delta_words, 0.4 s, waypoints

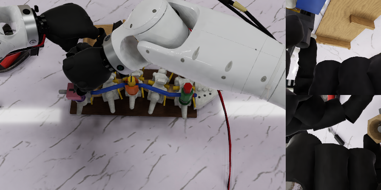R -139 562 281, -16 89 42, 94 1 33, 31, tips -19 -121 209, -10 -158 202, -24 -125 103, -9 -127 94, 10 -120 89. L -132 572 330, 38 85 -36, 65 4 76, 10, tips 6 151 190, 4 160 183, -15 136 94, 0 135 82, 16 127 79. Camera 700, -2 93 36, 100 2 0

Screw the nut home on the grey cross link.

R right 3 down 2 away 4 tipaway 1 ccw 5 tipright 1 open 3t500500500 L close 10t499500500i500500500
